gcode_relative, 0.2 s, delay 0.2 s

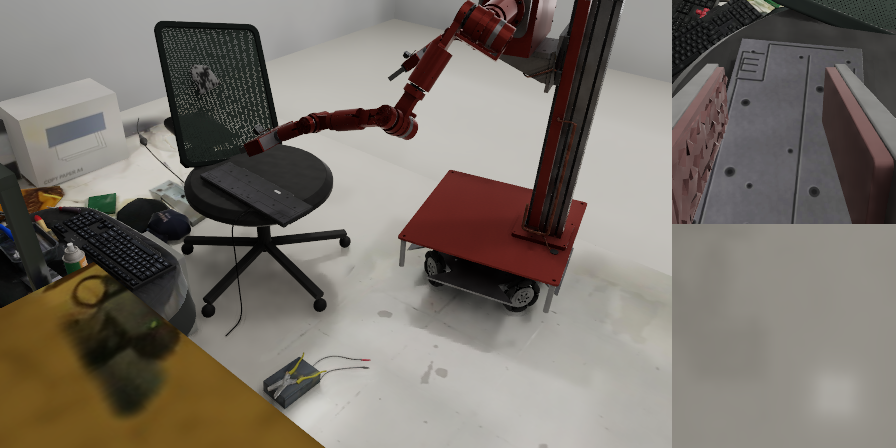R 602 -399 589, 73 2 -68, 0 -100 -2, 94. L 740 508 609, 85 -13 -51, -15 -99 1, 31. Base. Head 27 50. Camera -342 1899 1497, 39 -73 -56, -88 -47 0

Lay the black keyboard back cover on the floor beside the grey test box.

T1 G91 G1 X0.0 Y0.1 Z-13.2
T2 G91 G1 X0.0 Y-0.1 Z-13.3 A0.2 B0.0 C-0.1 S29.9
